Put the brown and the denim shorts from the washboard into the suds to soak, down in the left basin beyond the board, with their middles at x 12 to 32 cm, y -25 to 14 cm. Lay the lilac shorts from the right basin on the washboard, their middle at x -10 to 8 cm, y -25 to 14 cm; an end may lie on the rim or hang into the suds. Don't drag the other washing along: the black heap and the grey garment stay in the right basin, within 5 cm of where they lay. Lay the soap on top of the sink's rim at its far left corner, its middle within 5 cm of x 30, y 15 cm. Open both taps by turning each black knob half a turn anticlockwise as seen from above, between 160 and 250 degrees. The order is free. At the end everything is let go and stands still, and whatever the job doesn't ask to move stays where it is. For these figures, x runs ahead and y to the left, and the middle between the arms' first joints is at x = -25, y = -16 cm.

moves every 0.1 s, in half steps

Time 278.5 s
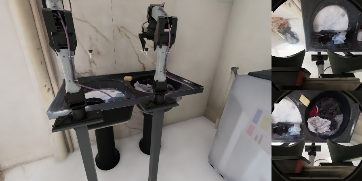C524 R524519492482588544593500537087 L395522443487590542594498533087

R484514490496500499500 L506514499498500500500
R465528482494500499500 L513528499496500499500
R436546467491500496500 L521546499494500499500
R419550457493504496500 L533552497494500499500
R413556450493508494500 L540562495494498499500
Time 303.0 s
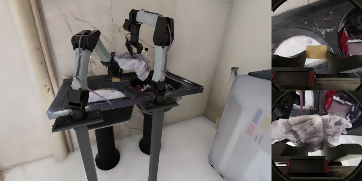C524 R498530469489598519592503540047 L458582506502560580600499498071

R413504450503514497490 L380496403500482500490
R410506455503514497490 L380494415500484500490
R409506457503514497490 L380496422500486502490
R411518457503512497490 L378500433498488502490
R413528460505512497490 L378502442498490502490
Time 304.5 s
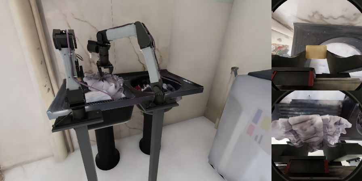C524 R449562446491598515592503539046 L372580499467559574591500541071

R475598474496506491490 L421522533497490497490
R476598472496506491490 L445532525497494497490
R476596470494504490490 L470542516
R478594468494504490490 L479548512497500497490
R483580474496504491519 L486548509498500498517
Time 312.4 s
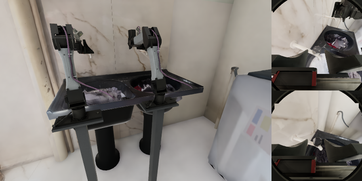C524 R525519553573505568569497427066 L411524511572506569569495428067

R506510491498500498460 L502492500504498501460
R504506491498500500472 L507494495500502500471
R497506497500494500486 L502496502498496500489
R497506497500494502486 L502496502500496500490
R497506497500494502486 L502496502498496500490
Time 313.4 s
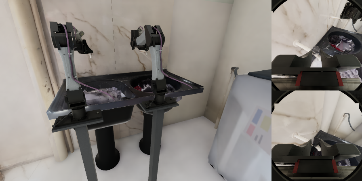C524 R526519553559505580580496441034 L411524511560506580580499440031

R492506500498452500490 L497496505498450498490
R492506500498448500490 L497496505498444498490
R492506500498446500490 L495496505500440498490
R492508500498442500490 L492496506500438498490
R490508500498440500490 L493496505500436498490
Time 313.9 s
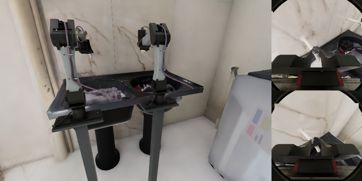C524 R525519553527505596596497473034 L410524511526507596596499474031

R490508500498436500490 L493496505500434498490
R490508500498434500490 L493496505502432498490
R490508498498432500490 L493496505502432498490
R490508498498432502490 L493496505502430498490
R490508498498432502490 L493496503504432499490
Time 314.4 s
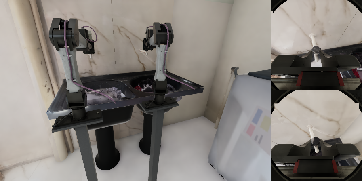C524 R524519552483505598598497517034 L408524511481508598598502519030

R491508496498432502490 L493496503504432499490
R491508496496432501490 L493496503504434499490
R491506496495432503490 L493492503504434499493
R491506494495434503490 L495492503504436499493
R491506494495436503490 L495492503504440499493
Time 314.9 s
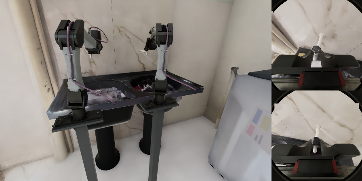C524 R524519552443505582582496557034 L407524509440507580580504560028

R493506494493440505490 L495490503504444499490
R493506494493442505490 L495490503504446499490
R495506495493446505490 L497490503504450499490
R495506495493450505490 L497490503506454499504
R497504495493456505490 L497488505506460499500
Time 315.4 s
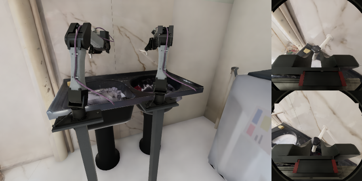C524 R523519551420506559559495581034 L407524509418506556557506582027

R497504497493462505490 L497488505506464499500
R498504498493476505528 L499488506508478500536
R498504498493486505528 L496488507506490499536
R500502502495494503521 L496484507506496499522
R503496507 L496474507511498498500
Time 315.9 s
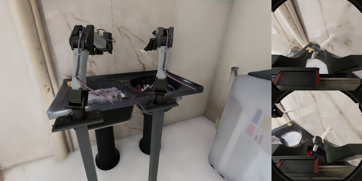C524 R523520549411505545545499589062 L407526508411506544545508589062

R504496511 L498474508511498498500
R506496512 L498474508511498498500
R504498511 L498478508509500498500
R504498509498512502500 L499484506506510499500
R505498507500522502500 L499490506502520498500
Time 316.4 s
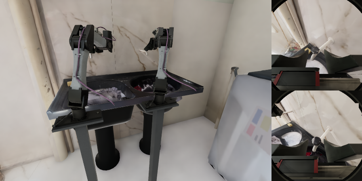C524 R523520551411505546546499589062 L407523510411504545545501589062

R503496505500536500500 L500498502496534501500
R502496498496544501500 L500498498493546503500
R502478498502554500500 L497484495496554501500
R498468500504558499500 L497478497498558502500
R498476502502564498500 L502482500498564502500
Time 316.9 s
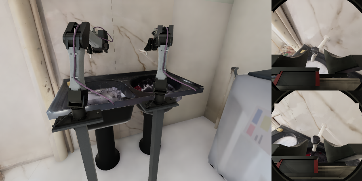C524 R524521551427506568568501574062 L407523510425505566566500575062

R505482505502568498500 L510490502495570503500
R511486505502572498500 L514496503495576503500
R518488504504576499500 L520494504497578503500
R522488503504578499500 L524494503499580504500
R526488502504580499500 L531496501499582504500
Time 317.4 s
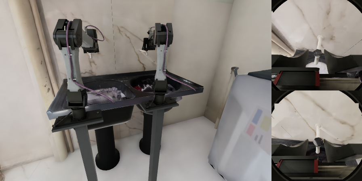C524 R521520552458508590591500542062 L405522512456507590590499544062

R531490499504580499500 L533500497499582506500
R534490495504580499500 L538500496499582504500
R537490490504578499500 L541502493499580504500
R538490486504576499500 L542502487499578504500
R538492484504572499500 L542502485501574504500
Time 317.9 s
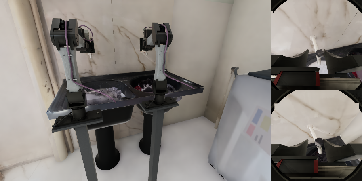C524 R521521554498508600600497502062 L406523513496507600600497504062

R537492484504568499500 L540504486501570504500
R534494487504562501500 L537506490501562504500
R528496492504554501500 L530506493501556504500
R523490491506540501500 L526496492503542505500
R519488490506526501500 L521490490505528505500
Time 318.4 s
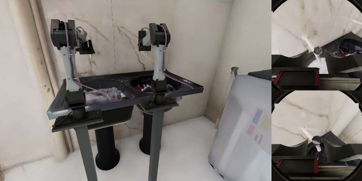C524 R525522553527509596596496473062 L409525513525508596597495475062

R512484492506516501500 L516488491505518505500
R503482495506510501500 L508488494505512505500
R499482496506506501500 L503488495505508505500
R497486495506504501500 L499488496505506507500
R497488497 L499492496503504505500
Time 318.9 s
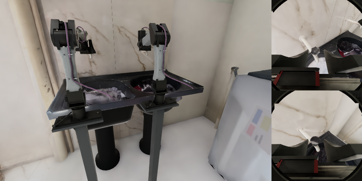C524 R526521553532507595595497468062 L411524512531507595595497470062

R498492498 L498494498
R498496498 L500496498
R498496498
R498496500
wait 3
R500498498500500500494 L498494498500498500494
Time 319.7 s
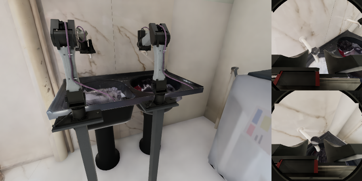C524 R526521553533506594595497468061 L411524512532507595595498468061

R500498498500500500494 L497488495502498500494
R500498498500500500460 L497488495502498500461
R500498498500500500463 L497490495502498500464
R500498498500500500480 L499490496502500500480
R502498498500500498484 L501490494500500500491
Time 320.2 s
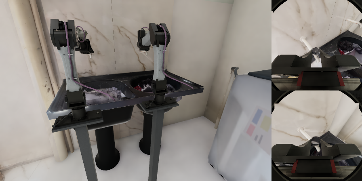C524 R525521553532506595595497468037 L411524512531507595595498469030

R502498498500500498484 L501490494502500500491
R502498498500500498484 L501490494502500500491
R502498498500490500490 L501490494502490500490
R500498498500480500490 L501490496502480500490
R498498500500466500490 L499490496502466500490
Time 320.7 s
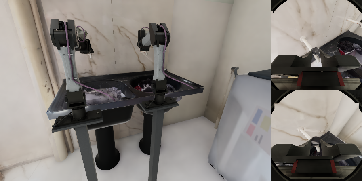C524 R525521553529507596596497471037 L410524512528507596596498472030

R494498499500454500490 L493492494502454500490
R492498498500446500490 L493492494502446498490
R492498498500442500490 L493492494502442498490
R490500498500436500490 L491492494502436498490
R490498498502434500490 L491492494502432498490
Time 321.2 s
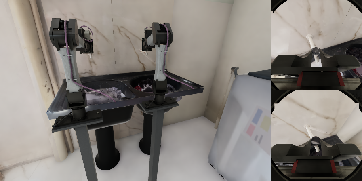C524 R525521552501508600600497499037 L409524512500508600600501500030

R488498497502430500490 L492492492504430499490
R489500495502430502490 L492492492506430499490
R491498496502428502490 L492492492506430499490
R491498496499428504490 L494492490505428497490
R491498494499428504490 L494492490505428497490
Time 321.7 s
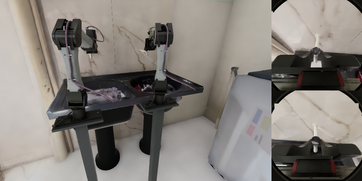C524 R524521552455507589589496545037 L407524511455508589589503545030

R491498494499432506490 L494490490505430497490
R491496494497434505490 L496490491506432499490
R494496492497438505490 L498490489506436499490
R495496493497442505490 L498490489506440499490
R495496493497446505490 L500488492506446499490
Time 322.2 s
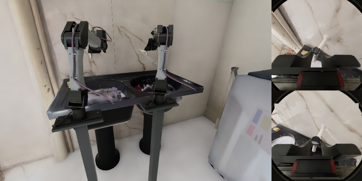C524 R523521551424507564564496577037 L406524510424507565565505576030

R495496493497454505490 L502488492506452499490
R497494493497460505490 L502488492508456500490
R499494496495474505530 L503488495508470500537
R501494496495484505530 L505488495508482500537
R503498497495492503522 L505496495504490499525
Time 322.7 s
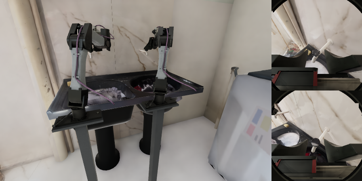C524 R523518551413505550550496587065 L406520509413505549549502587065

R503514497493494505500 L509514496500494500500
R505520497493494505500 L511516498
R504520499493496503500 L510518500
R504524499491496502500 L510518500
R506520501493498503500 L507518504
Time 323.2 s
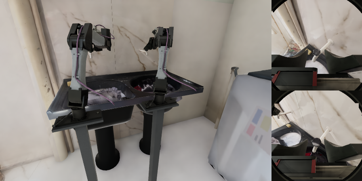C524 R523519551412505547547500588065 L406520509412504547547501588066

R506510501 L505518503
R504502501 L503516503
L502510500
L500506500
L500506500
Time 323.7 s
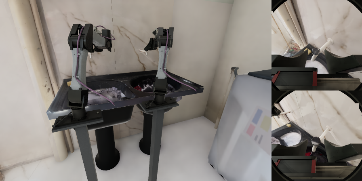C524 R523520551412505547547500588065 L407521509412504547547501588066

L500506500
L500506500
L500506500
L500506500
L500506500
hold
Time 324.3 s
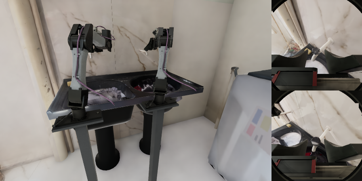C524 R523520551412505547547500588065 L407522509412505547547502588066

hold
hold
hold
R519496488500500500508 L521494490500502500509
R540488478500502500508 L539486480500504500509
R566478462500502500505 L565474466500504500505
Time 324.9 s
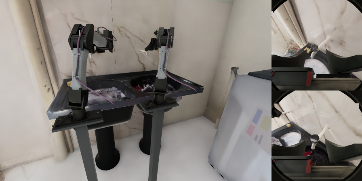C524 R528521550413505548548502587073 L411524509413505549549505587074

R577464448 L577458450502504500500
R564452445509498496500 L566444445509502498500
R546438449516494493500 L549434446513498497500
R518436465523492491500 L517442459515494495500
R501436480527492490500 L500452471513494495500
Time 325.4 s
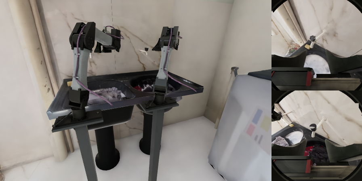C524 R542521544414506550551510586073 L425522503415506553553508584074

R491444484523494491500 L490456479513494497500
R489446485520494492500 L489452483513496497500
R489448485518496492500 L490454481511496496500
R489448487518496492500 L490458481509496498500
R492452488516498493500 L491460486511496498500
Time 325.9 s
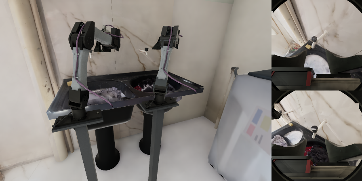C524 R541517542413505549549503587073 L424519502414505551552505585074

R494470492511498496500 L494468490509498498500
R497492497 L495484495
R498506502 L498496500
R499510504493500503500
R499510504
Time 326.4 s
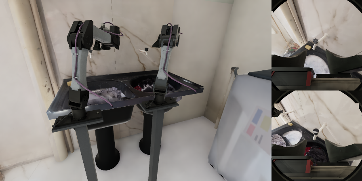C524 R541513541413505549549498587073 L424516500414504551551502586074

R499508504
R501508504
R501508504
R501508504 L502502502
R501508504 L502504502
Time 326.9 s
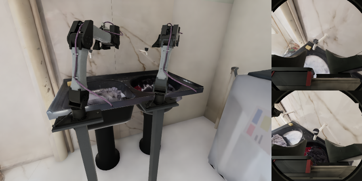C524 R540513541413505549549499587073 L424516500414504551551502586074

R501508504 L502504502
R501510504 L502504502
R501508504 L502504502
R500504502 L502504502
R500502502 L502504502
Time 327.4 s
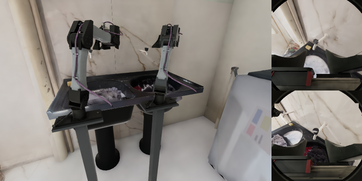C524 R541514542413505549549501587073 L424516500414504551551502586074

L500504502
L500504502
L502504502
L502504502
L502504502
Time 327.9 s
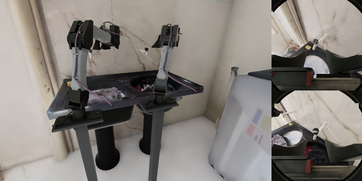C524 R540514542413505549549501587073 L424516500414504551551502586074

L500504502
L500504502
L502504502
L502504502
L502504502
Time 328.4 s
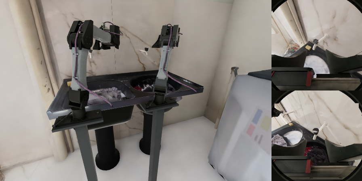C524 R540514542413505549549501587073 L424516500414504551551502586074

done
